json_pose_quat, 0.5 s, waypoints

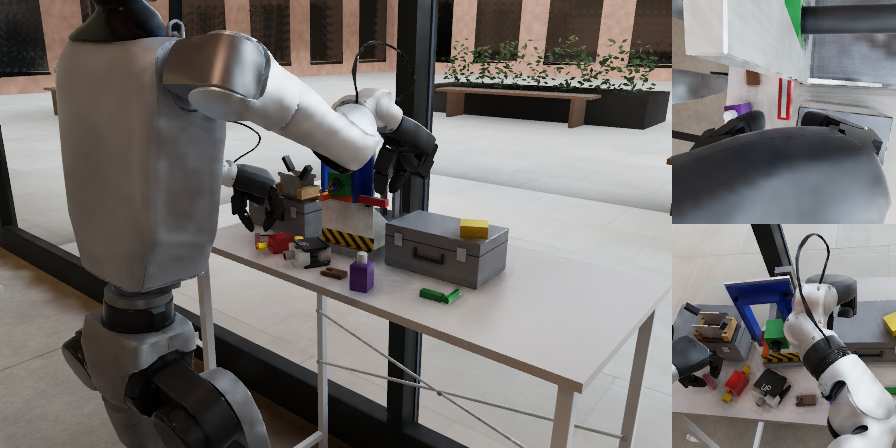R 392 -81 144, -21 23 -95, 98 12 -18, 31, tips -25 67 129, -26 107 126, -56 47 56. L 333 186 36, 1 -1 -100, 75 -67 2, 16, tips 10 66 124, 7 87 128, 44 34 51. Camera -389 -638 381, 72 62 -30, 65 -76 0
{"right": {"position": [0.392, -0.081, 0.144], "rotation": [0.155, -0.665, -0.731, -0.015], "gripper": 0.031, "thumb": [-0.025, 0.067, 0.129], "index": [-0.026, 0.107, 0.126], "middle": [-0.056, 0.047, 0.056]}, "left": {"position": [0.333, 0.186, 0.036], "rotation": [0.008, 0.912, 0.409, 0.004], "gripper": 0.016, "thumb": [0.010, 0.066, 0.124], "index": [0.007, 0.087, 0.128], "middle": [0.044, 0.034, 0.051]}}

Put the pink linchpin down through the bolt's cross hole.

{"right": {"rotation": [0.156, -0.665, -0.730, -0.015], "gripper": 0.029, "index": [-0.027, 0.107, 0.126]}, "left": {"position": [0.331, 0.187, 0.011], "rotation": [0.006, 0.911, 0.411, 0.002], "gripper": 0.029, "thumb": [0.010, 0.063, 0.124], "index": [0.008, 0.090, 0.129]}}
